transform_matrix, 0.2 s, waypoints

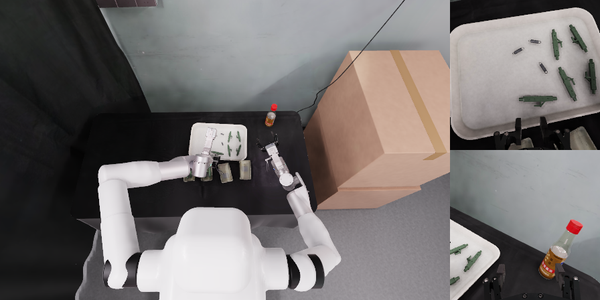R 598 -234 118, 95 30 -10, 32 -88 35, 71. L 523 33 57, 56 -13 -82, -19 -98 2, 27. Camera -4 -22 1184, 45 -1 -90, 1 -100 1
right matrix: -0.017 0.321 0.947 0.598 0.369 -0.878 0.304 -0.234 0.929 0.355 -0.103 0.118; gripper: 0.071
left matrix: 0.803 -0.194 0.564 0.523 -0.147 -0.981 -0.127 0.033 0.578 0.019 -0.816 0.057; gripper: 0.027

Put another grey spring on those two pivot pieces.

left matrix: 0.772 -0.296 0.562 0.559 -0.231 -0.955 -0.186 0.033 0.592 0.013 -0.806 0.056; gripper: 0.028
